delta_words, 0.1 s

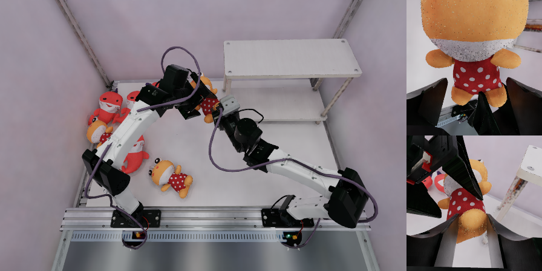R 33 649 498, -42 -5 91, 90 -17 41, 41. L -16 660 524, 48 67 57, 67 -70 25, 90. Camera 958, -3 86 50, 100 3 0

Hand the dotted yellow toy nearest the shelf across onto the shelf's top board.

R right 1 up 5 tipaway 1 tipleft 1 close 41 L left 36 up 29 near 29 cw 1 open 1
